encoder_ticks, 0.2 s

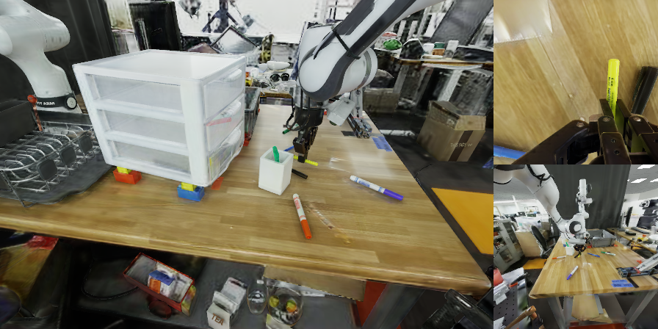R joints 7 43 1 -100 -1 143 -22, 652 84 40, -2 -1 -100, -48 88 0, 10. Camera 185 532 420, 73 -40 -55, -47 -88 2
2127,2537,2056,910,2038,3680,1793,10

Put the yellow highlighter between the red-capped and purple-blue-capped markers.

2134,2407,2059,750,2038,3712,1819,0
